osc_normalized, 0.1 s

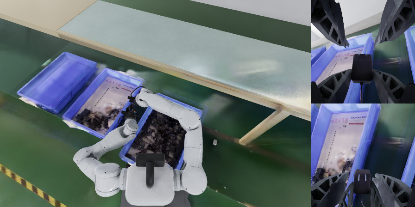R 555 142 225, 41 37 -83, -12 -88 -45, 47. L 533 165 184, 91 9 -41, -11 -89 -45, 32. Camera -118 -21 1251, 55 0 -84, 1 -100 1

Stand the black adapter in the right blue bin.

[0.006, 0.024, -0.051, 0.003, 0.011, -0.012, -0.23, 0.000, 0.000, 0.000, 0.000, 0.000, 0.000, 0.51]
